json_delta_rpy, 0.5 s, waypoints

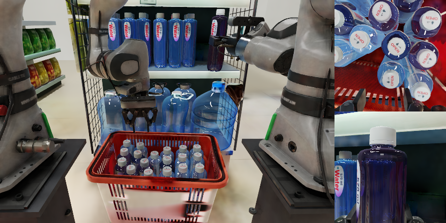R 463 -228 681, 94 31 11, 32 -95 -1, 58. L 345 82 327, 0 -2 -100, -9 100 -2, 54. Camera -424 -1 735, 92 -3 -39, -3 -100 1

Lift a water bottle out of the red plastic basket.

{"right": {"position": {"x": 0.1, "y": 2.2, "z": -4.2}, "rotation": {"roll": -0.2, "pitch": 0.3, "yaw": 0.5}, "grip": 0.20}, "left": {"position": {"x": -3.7, "y": 8.3, "z": -7.2}, "rotation": {"roll": 1.0, "pitch": 0.3, "yaw": -0.4}}}
